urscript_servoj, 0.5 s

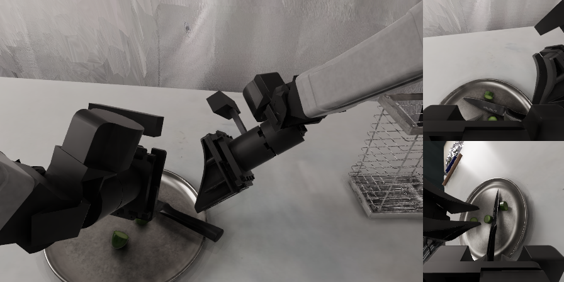R joints 24 132 85 -23 -49 -15, 346 -7 46, -11 79 -61, 70 -38 -61, 27. L joints -36 96 36 25 -18 -13, 346 97 58, 81 -22 -54, -25 -97 2, 40. Camera -9 16 464, 78 -5 -62, 0 -100 8
servoj([0.4174, 2.3090, 1.4848, -0.4036, -0.8633, -0.2575]) # right
rq_move(162) # right
servoj([-0.6253, 1.6719, 0.6355, 0.4373, -0.3087, -0.2218]) # left
rq_move(117) # left

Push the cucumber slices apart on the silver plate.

servoj([0.3762, 2.1901, 1.5922, -0.6785, -0.8761, -0.3216]) # right
rq_move(101) # right
servoj([-0.7159, 1.3589, 0.5197, 0.1551, -0.3768, -0.2874]) # left
rq_move(113) # left
